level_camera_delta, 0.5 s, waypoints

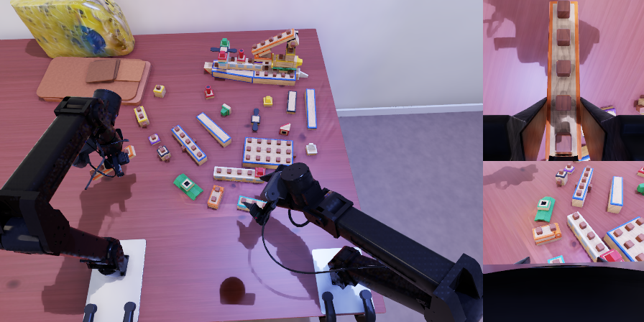R 33 743 301, -68 63 39, 54 5 84, 88. L -344 717 394, -12 99 10, -37 -14 92, 31. Camera 851, 0 88 47, 100 0 0

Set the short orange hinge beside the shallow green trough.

R415563513500467487500 L472475473513517494469
